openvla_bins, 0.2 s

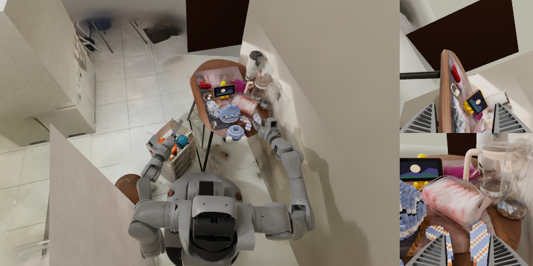R 367 -73 1346, -13 -47 87, 99 -11 8, 56. L -125 -44 1277, 36 -72 59, 41 -44 -80, 74. Camera 1194, 2 -52 -86

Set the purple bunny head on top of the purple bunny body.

111 127 118 132 126 126 123 128 128 128 128 128 128 160
